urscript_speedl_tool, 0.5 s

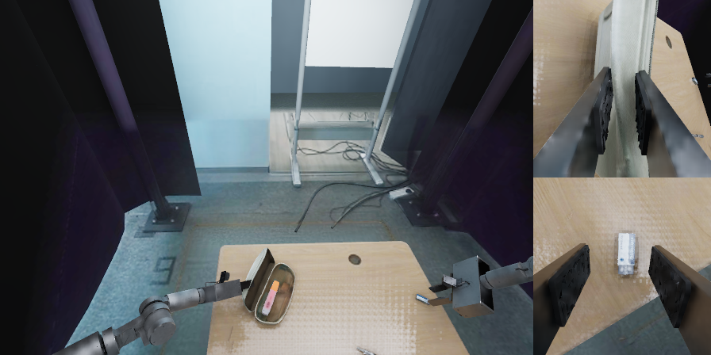R 566 844 406, -35 91 21, 50 -1 87, 43. L -57 822 434, 74 49 46, 63 -73 -26, 13. Base. Camera 906, 0 63 77, 100 0 0

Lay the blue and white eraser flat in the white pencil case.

speedl(in_tool([0.000, 0.018, 0.037, 0.00, 0.00, 0.00]), a=5) # right
rq_move(152) # right
speedl(in_tool([0.000, 0.000, 0.000, 0.00, 0.00, 0.00]), a=5) # left
rq_move(232) # left
set_base([0.000, 0.000, 0.000])
